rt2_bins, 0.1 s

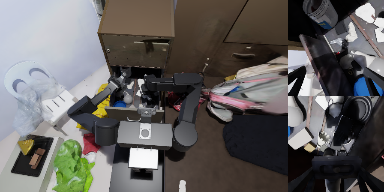R 377 -8 219, -6 0 -100, 32 -95 -2, 66. L 452 233 205, 58 -1 -82, -49 -80 -34, 99. Camera -197 -2 1278, 46 2 -89, 7 -100 1

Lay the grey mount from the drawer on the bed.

0 119 108 131 128 132 133 191 128 128 128 128 128 128 3
